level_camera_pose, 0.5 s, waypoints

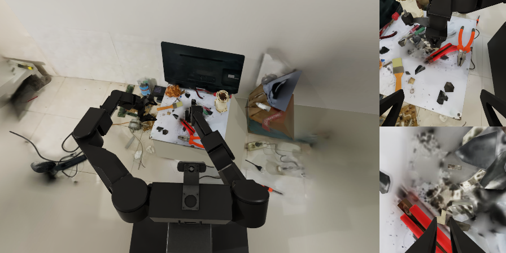R 19 1217 728, -13 97 19, 99 13 3, 16. L -187 1043 682, 74 67 4, 5 0 -100, 99. Camera 1249, 1 87 49, 100 -1 0
R505804432487597519599513503016 L453761420574567504505500400099

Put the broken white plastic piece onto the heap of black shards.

R503807433486597518599514503017 L453761420574567504505500400100
